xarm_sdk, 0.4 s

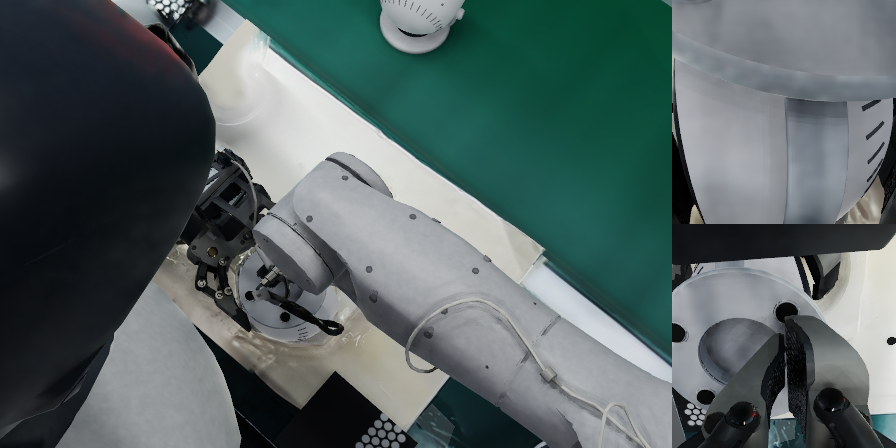R 267 13 163, 0 25 -97, 100 -1 0, 0. L 241 10 71, 1 -98 -19, -99 -3 12, 91. Camera 99 -205 1098, 23 21 -95, 66 -75 0
right.set_servo_cartesian([267.5, 12.8, 163.0, -179.7, -14.5, 89.6])
right.set_gripper_position(0)
left.set_servo_cartesian([241.3, 10.1, 70.7, 148.9, -77.0, -57.9])
left.set_gripper_position(639)

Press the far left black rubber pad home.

right.set_servo_cartesian([268.5, 17.1, 164.0, -179.9, -14.8, 89.6])
left.set_servo_cartesian([241.5, 10.4, 70.6, 149.0, -77.0, -58.0])
left.set_gripper_position(562)
